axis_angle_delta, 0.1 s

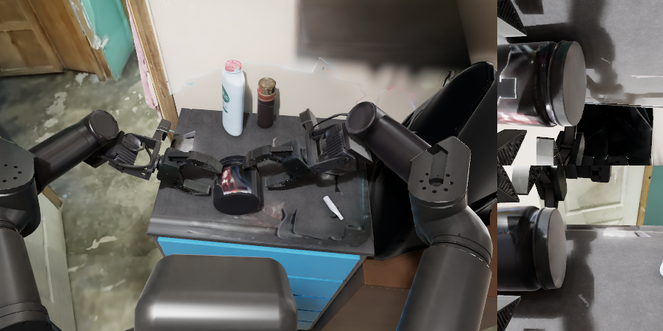R 507 -3 84, -8 82 -56, 5 -56 -83, 102. L 485 73 77, -4 -93 -37, 4 -38 93, 103. Camera 0 -48 867, 57 5 -82, 10 -100 0

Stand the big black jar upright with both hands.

right position: -0.1 0.4 -0.2; rotation: -0.05 -0.06 1.00 0.5; gripper: 10.3
left position: 0.1 -0.3 0.1; rotation: -0.84 -0.51 -0.18 0.2
